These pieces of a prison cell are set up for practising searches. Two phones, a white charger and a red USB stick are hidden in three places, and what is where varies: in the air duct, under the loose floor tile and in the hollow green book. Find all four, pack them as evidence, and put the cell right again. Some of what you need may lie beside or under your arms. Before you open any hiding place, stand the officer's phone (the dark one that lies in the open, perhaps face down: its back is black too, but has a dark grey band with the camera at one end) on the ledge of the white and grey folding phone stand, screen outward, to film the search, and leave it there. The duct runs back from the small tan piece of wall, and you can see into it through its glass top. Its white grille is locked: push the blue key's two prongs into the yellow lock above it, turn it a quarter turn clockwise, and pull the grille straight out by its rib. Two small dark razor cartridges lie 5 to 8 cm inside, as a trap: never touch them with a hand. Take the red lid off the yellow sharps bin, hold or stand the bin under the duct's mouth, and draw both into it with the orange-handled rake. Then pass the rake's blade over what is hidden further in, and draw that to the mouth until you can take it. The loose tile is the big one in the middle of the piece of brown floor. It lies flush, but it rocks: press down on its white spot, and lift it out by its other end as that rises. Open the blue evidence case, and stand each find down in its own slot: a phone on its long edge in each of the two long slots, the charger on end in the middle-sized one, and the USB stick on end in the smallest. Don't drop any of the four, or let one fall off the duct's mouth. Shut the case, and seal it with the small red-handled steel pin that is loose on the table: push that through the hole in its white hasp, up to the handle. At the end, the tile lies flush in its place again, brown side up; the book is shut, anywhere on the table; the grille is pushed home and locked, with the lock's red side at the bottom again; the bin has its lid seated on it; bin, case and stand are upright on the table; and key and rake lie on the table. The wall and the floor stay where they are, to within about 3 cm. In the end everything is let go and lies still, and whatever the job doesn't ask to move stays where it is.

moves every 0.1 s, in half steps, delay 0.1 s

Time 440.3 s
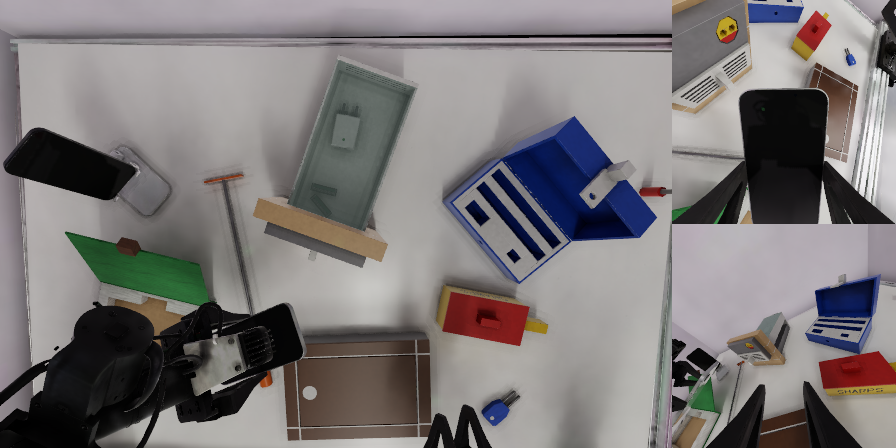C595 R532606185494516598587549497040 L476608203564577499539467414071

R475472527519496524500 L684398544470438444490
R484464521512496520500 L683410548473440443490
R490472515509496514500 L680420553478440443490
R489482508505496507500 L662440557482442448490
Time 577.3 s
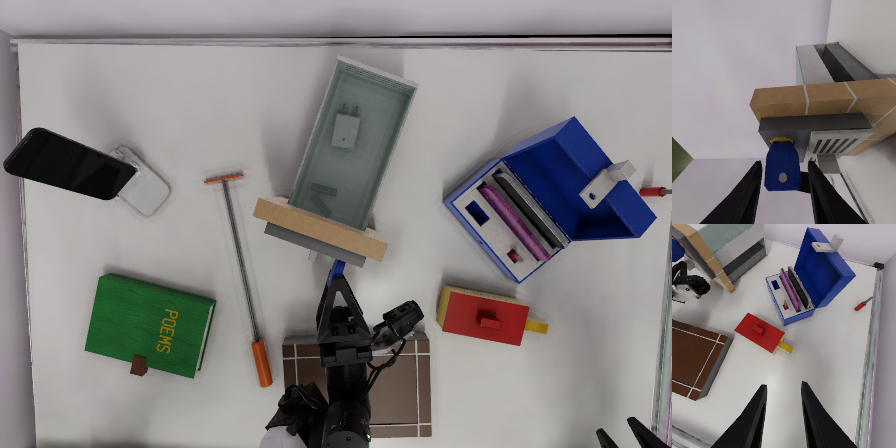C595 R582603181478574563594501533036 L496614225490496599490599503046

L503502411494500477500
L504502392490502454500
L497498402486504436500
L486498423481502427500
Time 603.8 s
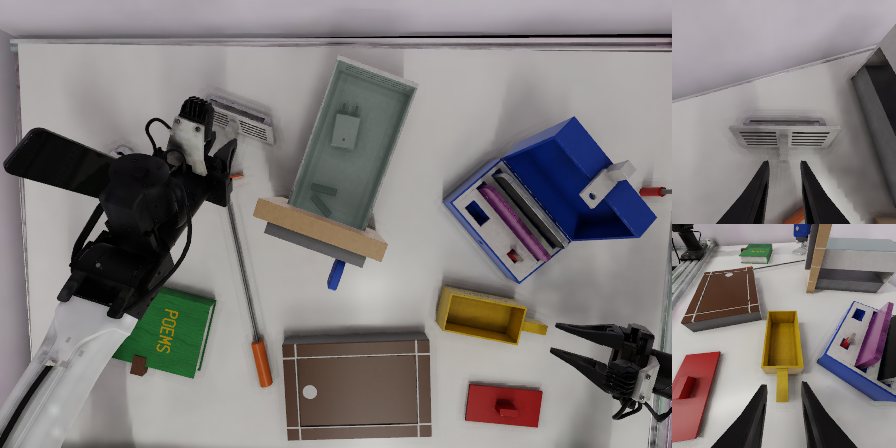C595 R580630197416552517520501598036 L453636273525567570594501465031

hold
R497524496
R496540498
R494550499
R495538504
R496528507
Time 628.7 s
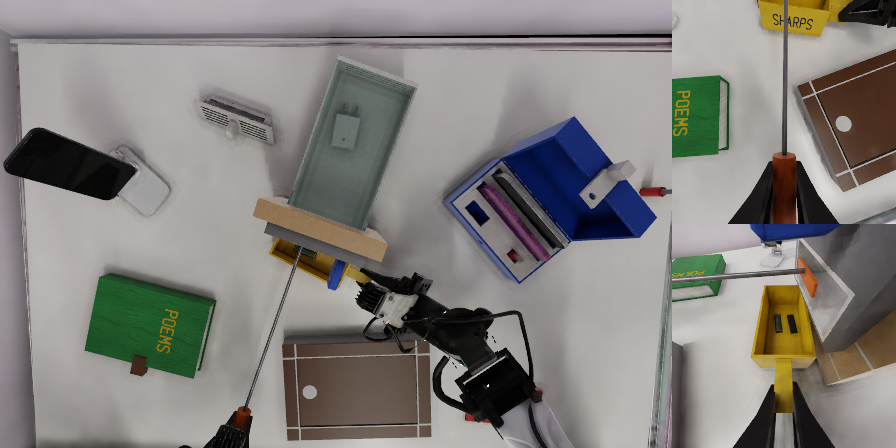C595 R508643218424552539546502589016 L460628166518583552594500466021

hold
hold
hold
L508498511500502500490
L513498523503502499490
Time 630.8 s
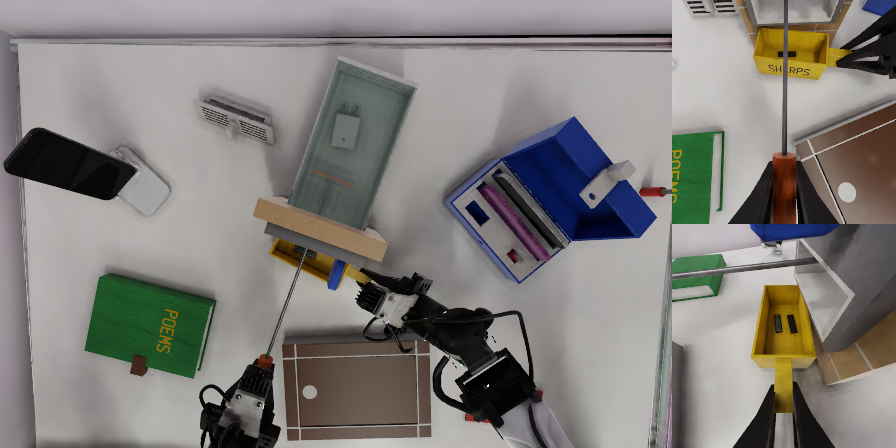C595 R508643218424552539546502589016 L469627188519581556594502465021

L516502522
L514502516
L512502511
L512502511
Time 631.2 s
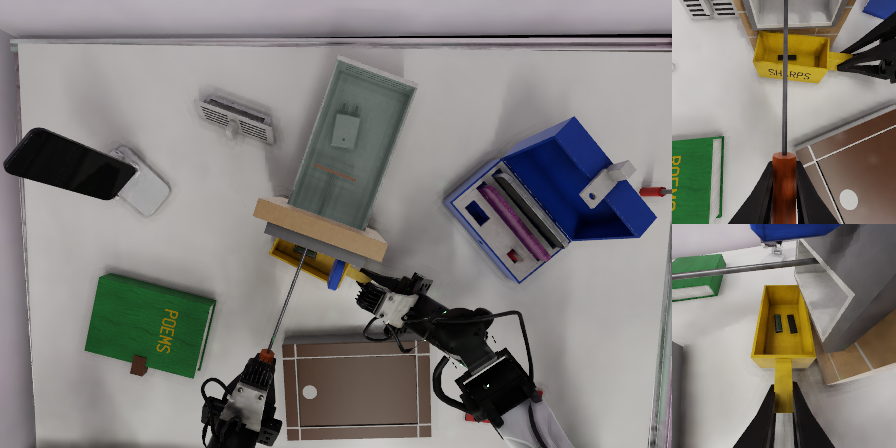C595 R508643218424552539546502589016 L470627189519581556593502464021

L512502511
L511502508
L509500505
L504500502
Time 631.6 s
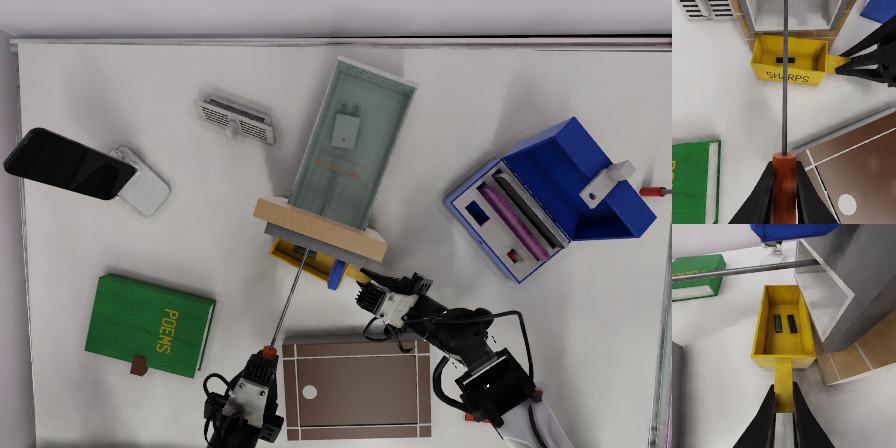C595 R508643218424552539546502589016 L471628191521580556593500464021

hold
hold
hold
hold
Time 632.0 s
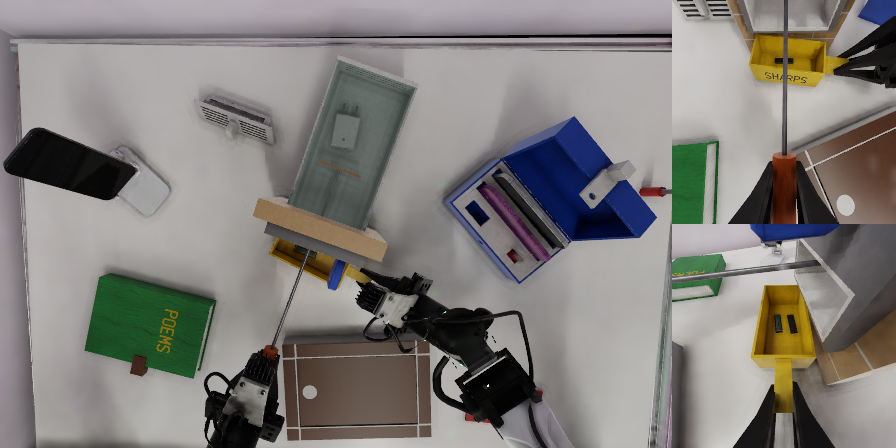C595 R508643218424552539546502589016 L471628191522580555593500464021

L506500514
L509500530
L513498545
L513498549502498501490
L514498550
L516498551
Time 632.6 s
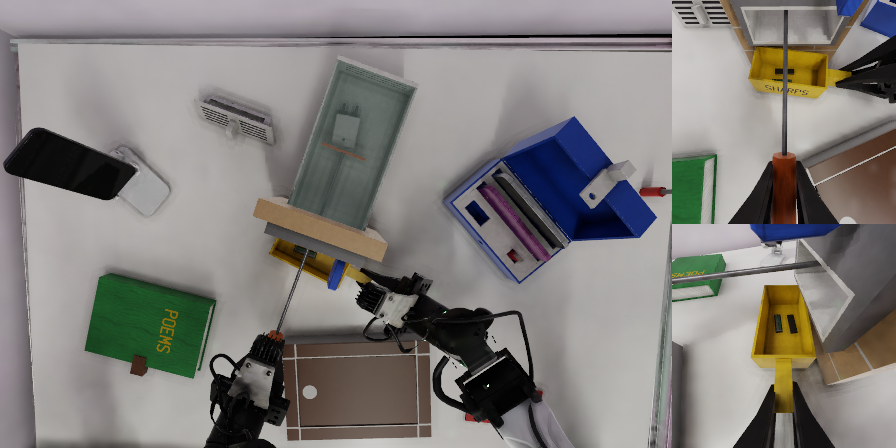C595 R508643218424552539546502589016 L474628198521580556594500465021

L518498557
L518498557
L512498542
L509498534
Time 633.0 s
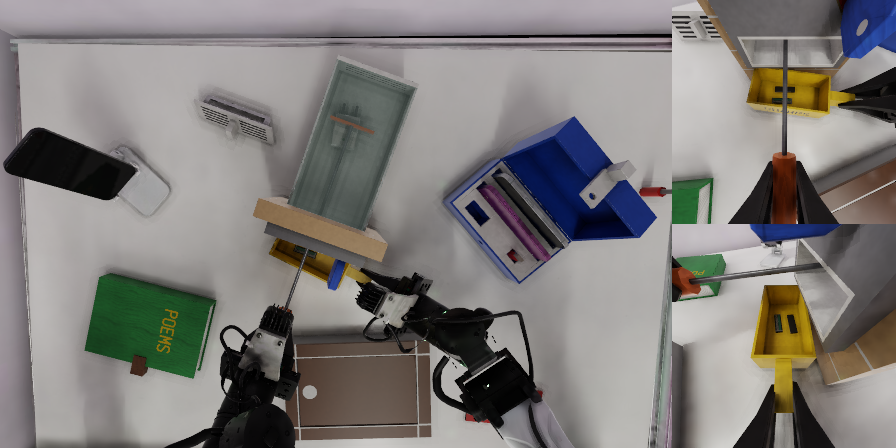C595 R508643218424552539546502589016 L478628208521580557594500465021

L507498526
L508496524
L504498518
L502498514
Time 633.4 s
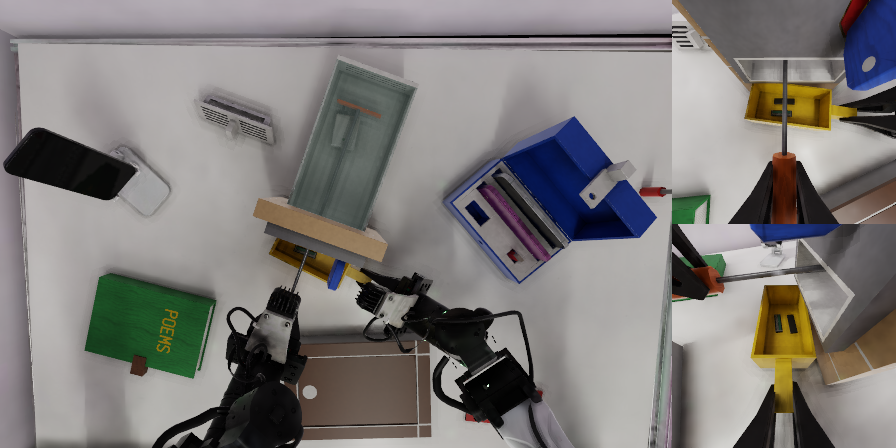C595 R508643218424552539546502589016 L479628212522580557594500465021

L501498512
L502498514
L503498515
L503498515
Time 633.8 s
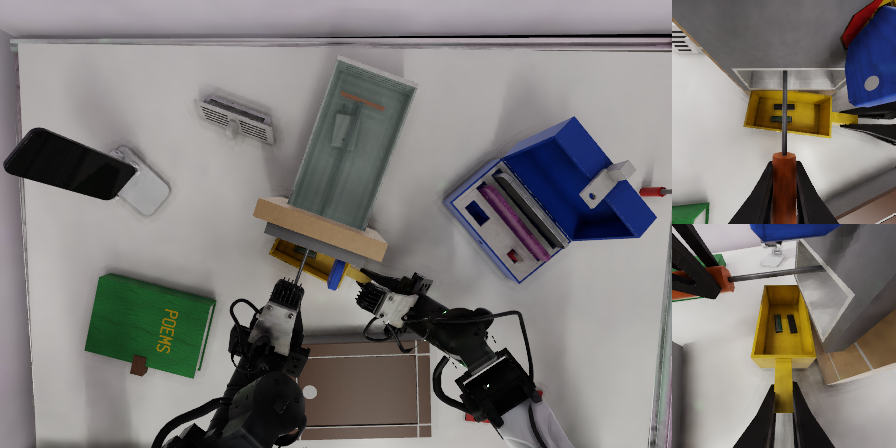C595 R508643218424552539546502589016 L480628214522580557593500465021

L499498511
L496498503
L494498499
L495498497
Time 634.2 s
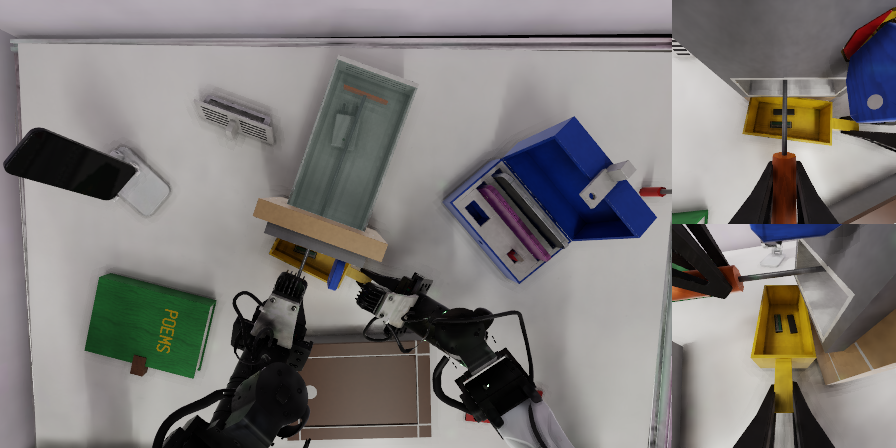C595 R508643218424552539546502589016 L481628216522580557593500464021

L495498497
L495498497
L495498497
L495498497
L496498498
L496498498
L496500498
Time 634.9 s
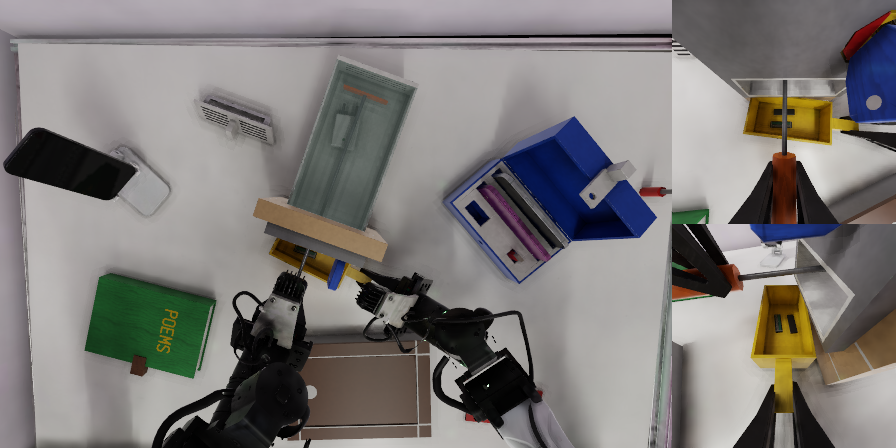C595 R508643218424552539546502589016 L481628216522580556593500464021

L496500498
L496500498
L497500496
L497502496
L497500496
L497502496494500503506
L498502495488500505500
L497502496489498503500
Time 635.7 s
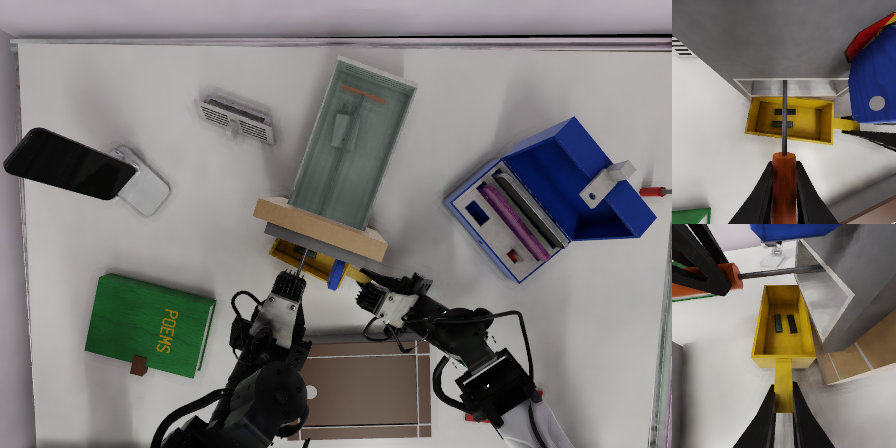C595 R508643218424552539546502589016 L480627216521580556594500465021

L498508495489500503500
L499516497495500502500
L501518498
L501520498
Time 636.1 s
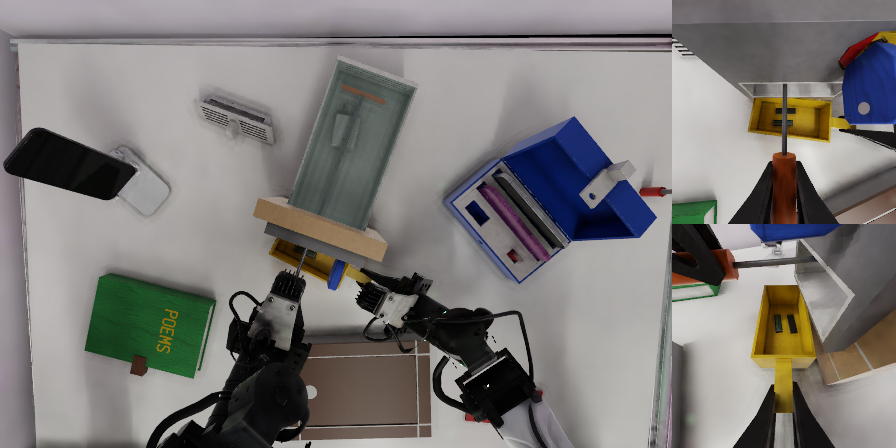C595 R508643218424552539546502589016 L480625216520582554593501465021

L501520498
L501520498
L501518498
L501512498
hold
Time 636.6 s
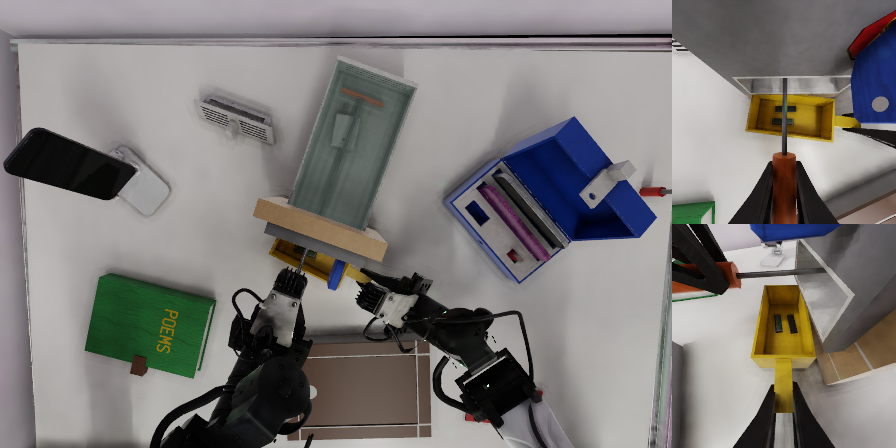C595 R508643218424552539546502589016 L480628216519583553593501464021

hold
hold
L497500489497498501490
L493500478
L488500467495500502490
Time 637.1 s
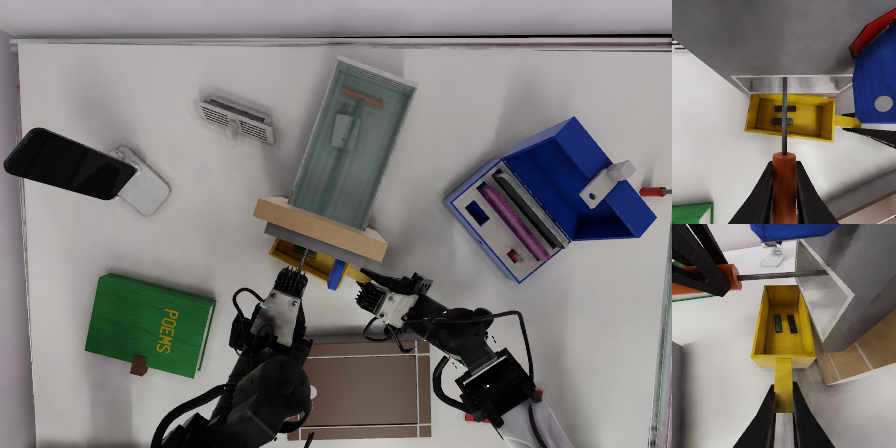C595 R508643218424552539546502589016 L480628216520583553594500465021

L484500458494500503490
L474500441494500503490
L466498426493500505490
L467500413493502505490
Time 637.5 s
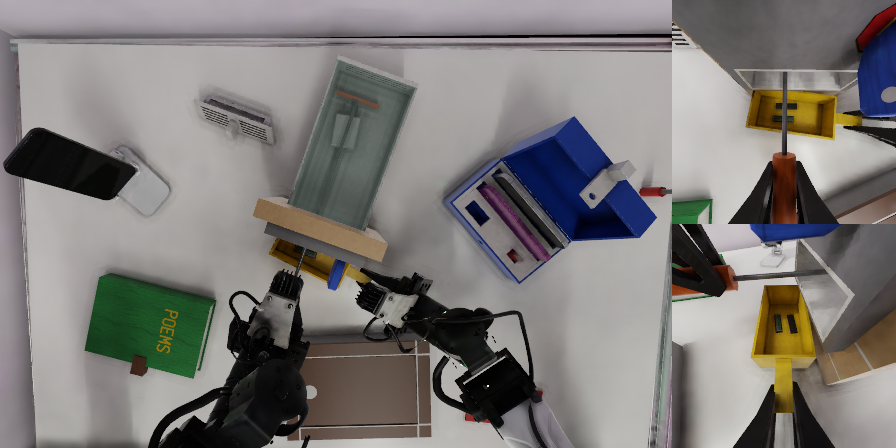C595 R508643218424552539546502589016 L478628213520583553594499466021

L468500409493502505490
L468502409495502506490
L467502411495502506490
L467502413495500506490
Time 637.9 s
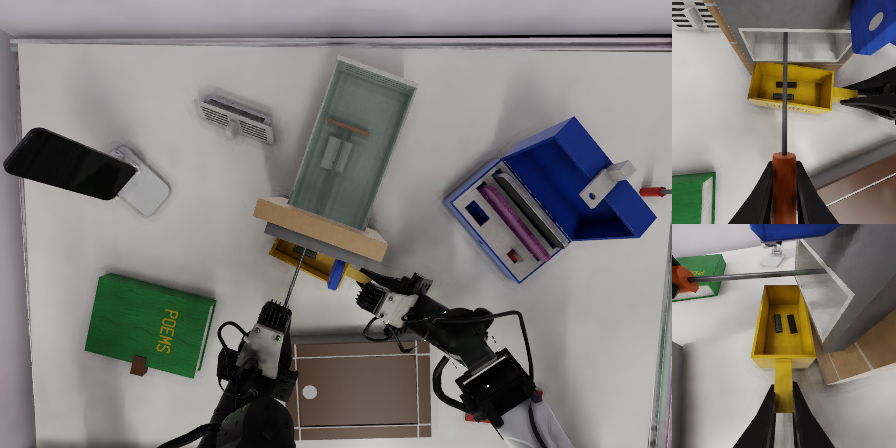C595 R508643218424552539546502589016 L475627203520583551594498466021

L466504414495500506490
L464504418496500507490
L464504422495500509490
L466504435495500509490
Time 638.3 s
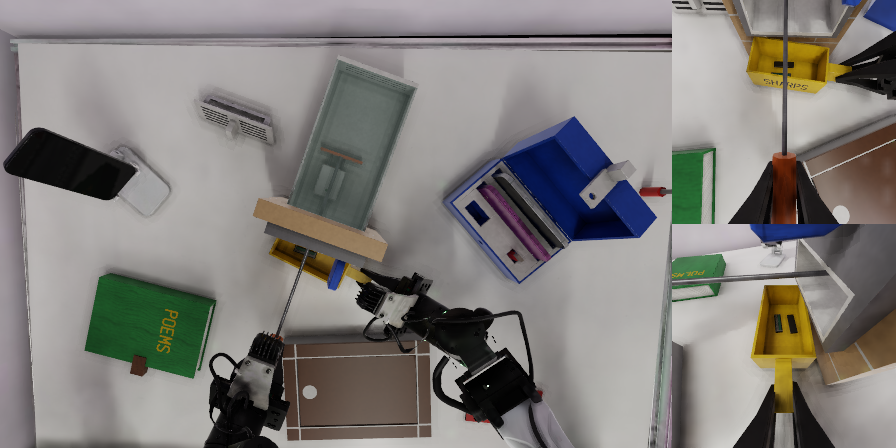C595 R508643218424552539546502589016 L473627193521584551594497465021

L469504443495500509490
L468506449497500510490
L467506451497500510490
L470506457497500510490
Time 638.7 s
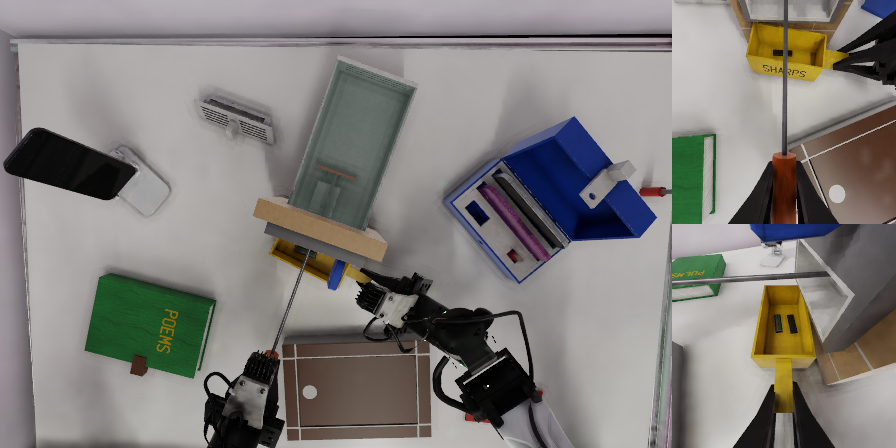C595 R508643218424552539546502589016 L471627188521584550594497465021

L473506461497500510490
L472506463497500510490
L471508460497500510490
L468508458497500510490
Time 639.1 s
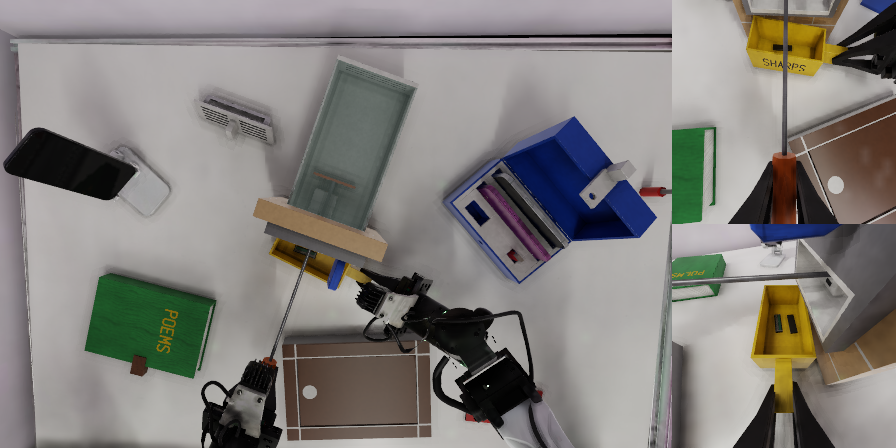C595 R508643218424552539546502589016 L471627186521584550594497466021

L470506462497500510490
L472508467496502512490
L475506474497502510490
L476508476497502510490
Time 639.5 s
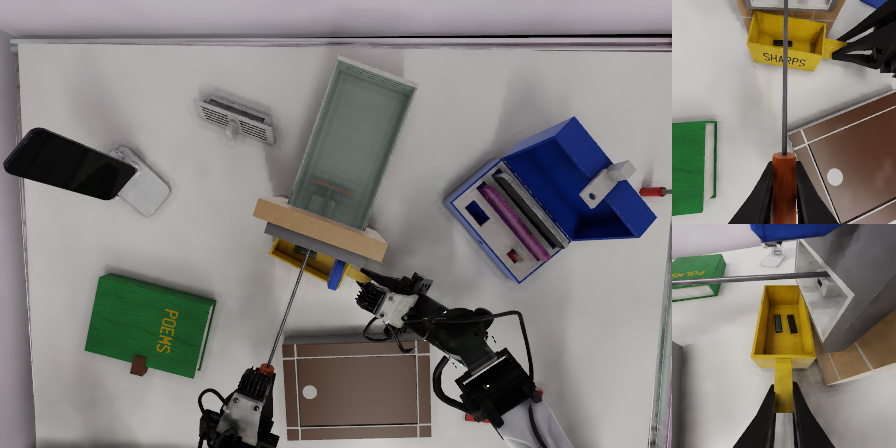C595 R508643218424552539546502589016 L470627184521584550594496466021

L476508476497502510490
L476508476497502510490
L478508477497502510490
L483508485497500510490
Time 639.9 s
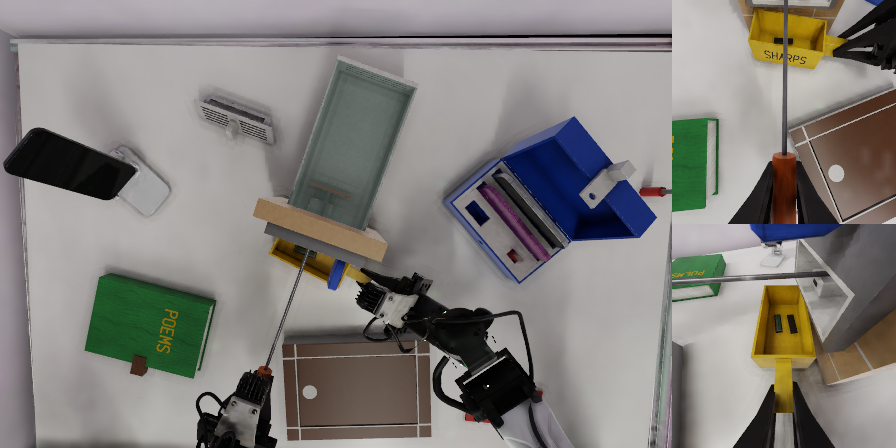C595 R508643218424552539546502589016 L468627182521584550594498465021

L488508489496500507490
L492510494497500505490
L495508497
L495508497
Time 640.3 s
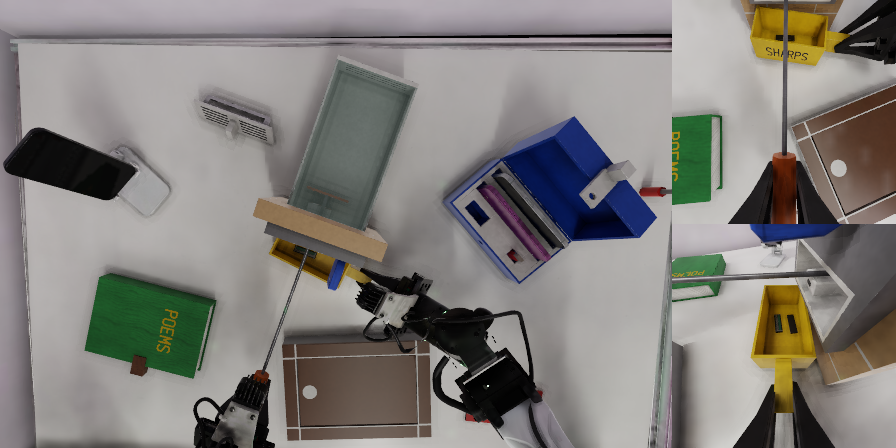C595 R508643218424552539546502589016 L468627181519584550594499465021

L495508497
L495508497
L495506497
L495506497
L496506498
L497506496
L497506496
L496506498
L496506498
L496506491
L494506486
L490506479
L491504477
L494500481
L499496481
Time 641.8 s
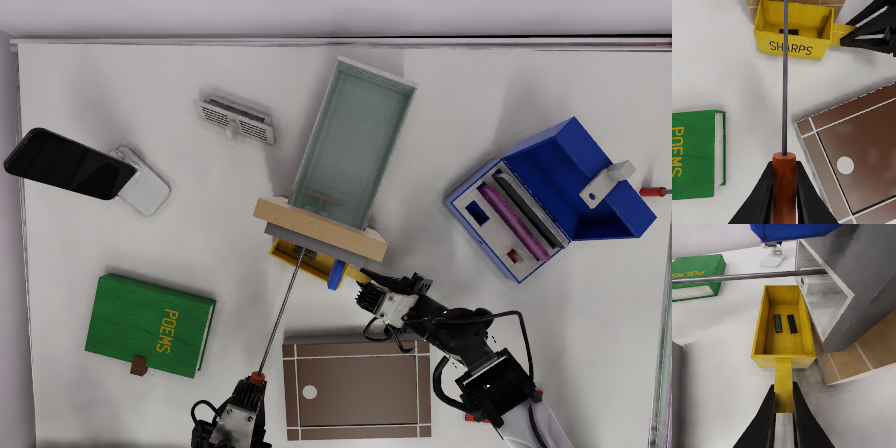C595 R508643218424552539546502589016 L466628180517584551594501466021

L499496479
L501496480
L503494486
L505494491
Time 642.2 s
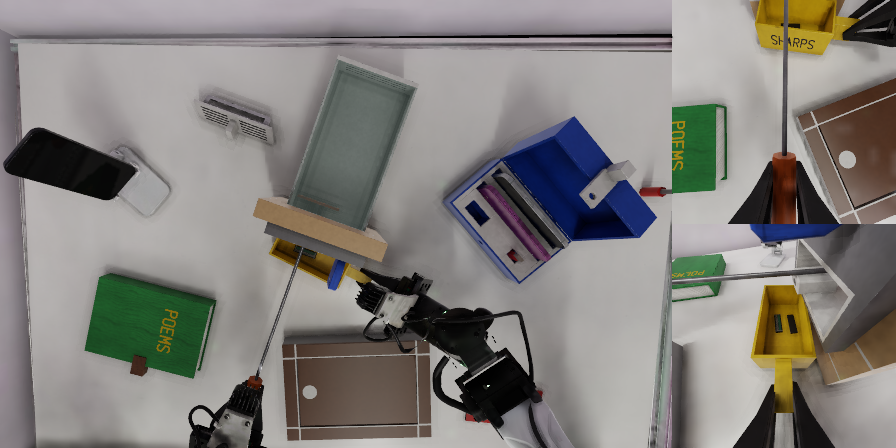C595 R508643218424552539546502589016 L465628178517585550594502466021

L506494492
L508494493
L508494493
L507494495
L506494497
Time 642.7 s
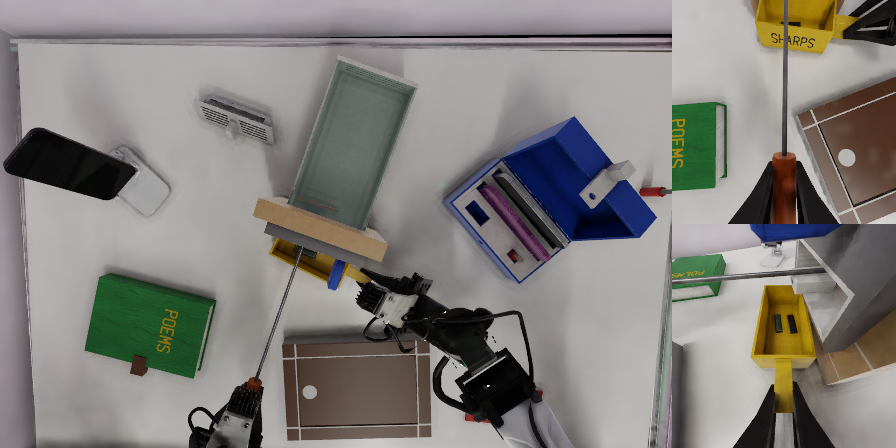C595 R508643218424552539546502589016 L465628177517585550594502466021

L506494497
L507494499
L509496500
L508496502
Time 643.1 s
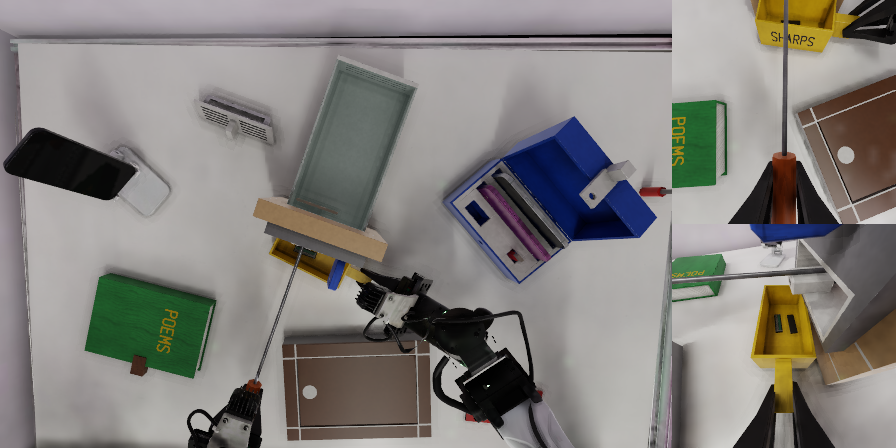C595 R508643218424552539546502589016 L465628177517585550594501466021

L508496502
L508496502
L508496502
L508496502
L508496502
L508496506507502495490
L510498512513504493490
L508498511513502493490
L505498512512502495490
L505494512511502497490
L505492512510502498490
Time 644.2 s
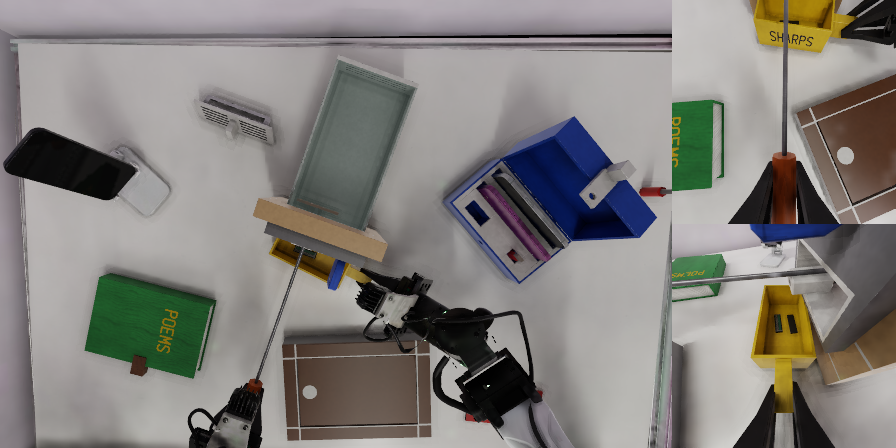C595 R508643218424552539546502589016 L465629177518584550594500466021

L503492511510502498490
L503492511510502498490
L503492511510502498490
L503490511510500498490
